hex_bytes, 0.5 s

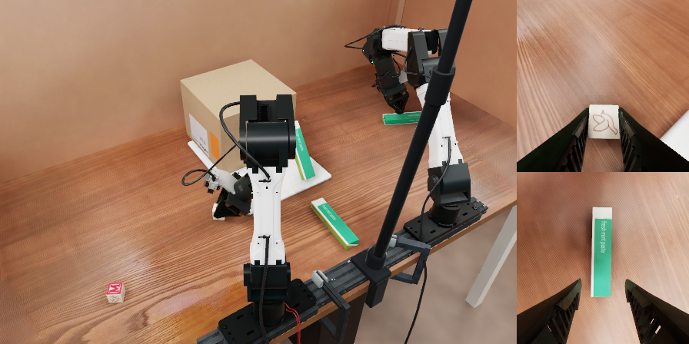R 434 778 1223, 42 90 4, 14 -2 -99, 60. L -103 821 807, -67 74 5, 10 2 99, 31. Camera 844, 0 65 76, 100 1 0

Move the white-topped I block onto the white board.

8008008008008008005FB7F67FA80E7FE7F5809FEF
